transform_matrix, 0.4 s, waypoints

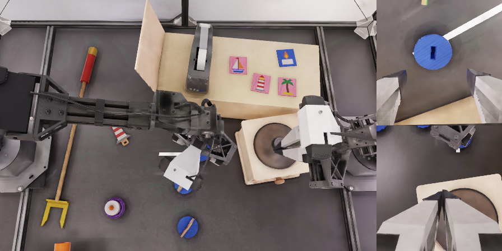R -39 -190 251, 0 57 -82, 100 1 1, 0. L 2 -34 94, 1 2 -100, 49 87 2, 59. Camera -161 4 795, 30 -1 -95, 0 -100 1
right matrix: -0.010 1.000 0.005 -0.039 0.821 0.006 0.572 -0.190 0.571 0.010 -0.821 0.251; gripper: 0.000
left matrix: -0.869 0.495 0.011 0.002 0.495 0.869 0.018 -0.034 -0.001 0.021 -1.000 0.094; gripper: 0.059

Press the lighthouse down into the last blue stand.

right matrix: -0.011 1.000 0.005 -0.039 0.821 0.007 0.570 -0.190 0.570 0.010 -0.821 0.251
left matrix: -0.867 0.498 0.002 0.008 0.498 0.867 0.015 -0.039 0.006 0.014 -1.000 0.062; gripper: 0.060
